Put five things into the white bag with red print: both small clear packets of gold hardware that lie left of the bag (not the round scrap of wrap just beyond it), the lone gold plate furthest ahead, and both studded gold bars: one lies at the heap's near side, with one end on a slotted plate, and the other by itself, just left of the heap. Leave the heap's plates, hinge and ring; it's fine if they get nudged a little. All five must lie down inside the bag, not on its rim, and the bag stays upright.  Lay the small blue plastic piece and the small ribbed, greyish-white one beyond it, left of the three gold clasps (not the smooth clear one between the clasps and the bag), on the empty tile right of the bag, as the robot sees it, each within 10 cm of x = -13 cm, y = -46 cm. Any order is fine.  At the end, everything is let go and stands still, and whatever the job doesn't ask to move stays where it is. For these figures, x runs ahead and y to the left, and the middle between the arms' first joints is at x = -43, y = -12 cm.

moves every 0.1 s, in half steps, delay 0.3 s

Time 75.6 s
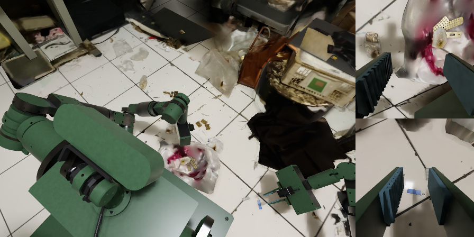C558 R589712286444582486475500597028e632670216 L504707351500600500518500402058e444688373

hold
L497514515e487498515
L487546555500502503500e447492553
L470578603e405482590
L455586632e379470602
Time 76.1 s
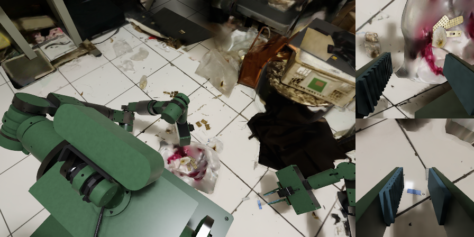C558 R589712286444582486475500597028e632670216 L503708351500600500518500402058e442686376

L448572633502498499500e382462590
L459546594e416470559
L480518540e467486523
L496504508
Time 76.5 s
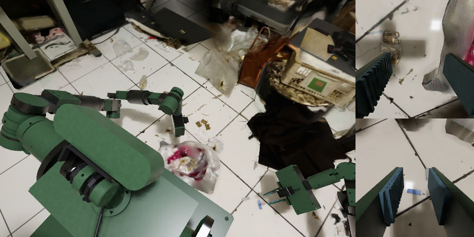C558 R589712286444582486475500597028e632670216 L497723372500600499517499401058e425683391

hold
hold
hold
L500522503500508500500
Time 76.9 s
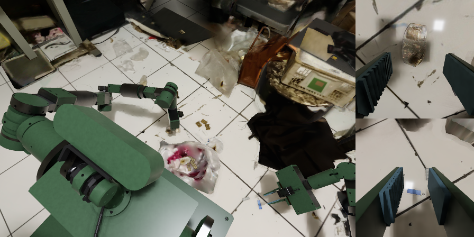C558 R589712286444582486475500597028e632670216 L493727381500600500518500402058e416680397

L499544508500514500500
L496550508500514500500e487542467
L497544502500512500500e493552458
L499540496498510501500
L499524498500506500500
L500518500e501534464
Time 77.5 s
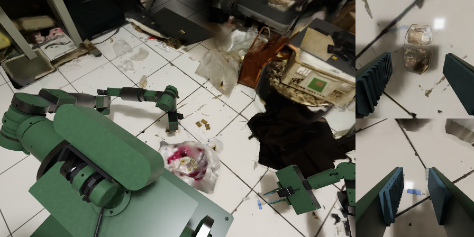C558 R589712286444582486475500597028e632670216 L493735382501600500508500400058e414684394

L500520500e505544454
L499520496
L499514498
L500510500e505522474
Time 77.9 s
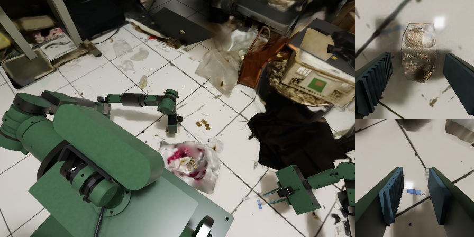C558 R589712286444582486475500597028e632670216 L493740382501600500504500400058e413690388

L500510500e506526468
L499512496
L499508498
L500508500
